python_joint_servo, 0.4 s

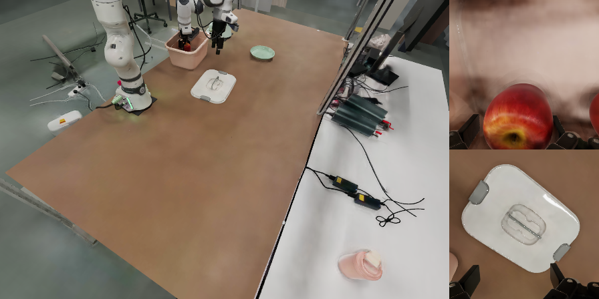R joints 37 3 21 -122 -3 115 13, 275 -108 225, -5 -16 -99, 73 -68 7, 88. L joints 14 -30 -119 -140 -57 133 -61, -106 106 35, -16 13 -98, 3 -99 -13, 88. Camera 856 -1156 868, -24 55 -80, 88 47 6
right.servo_j([0.646, 0.047, 0.360, -2.124, -0.051, 2.003, 0.228])
right.gripper.move(0.088)
left.servo_j([0.251, -0.528, -2.083, -2.435, -0.989, 2.320, -1.065])
left.gripper.move(0.088)

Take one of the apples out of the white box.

right.servo_j([0.646, 0.044, 0.360, -2.127, -0.051, 2.003, 0.228])
left.servo_j([0.262, -0.553, -2.102, -2.432, -1.015, 2.346, -1.038])
left.gripper.move(0.084)
